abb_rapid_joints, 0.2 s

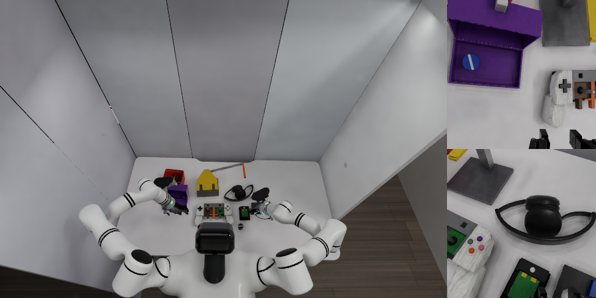R joints 27 78 -137 -94 -129 -43 203, 366 -206 65, 36 25 -90, 48 -88 -5, 31. L joints -42 -70 128 93 93 69 -220, 319 166 145, 3 -32 -95, -3 -95 32, 32. Camera -121 -16 1337, 57 -2 -82, -1 -100 1
T_ROB_R: MoveAbsJ [26.7,77.6,-137.1,-93.8,-129.0,-42.8,202.5], vmax, fine, tool0;
T_ROB_R: g_MoveTo 30.8;
T_ROB_L: MoveAbsJ [-41.6,-69.7,127.5,92.9,93.5,68.8,-220.0], vmax, fine, tool0;
T_ROB_L: g_MoveTo 31.6;

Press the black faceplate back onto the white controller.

T_ROB_R: MoveAbsJ [17.8,83.1,-132.9,-100.0,-149.3,-52.7,222.8], vmax, fine, tool0;
T_ROB_R: g_MoveTo 35.7;
T_ROB_L: MoveAbsJ [-37.0,-65.9,123.8,87.2,85.1,70.5,-208.5], vmax, fine, tool0;
T_ROB_L: g_MoveTo 37.5;
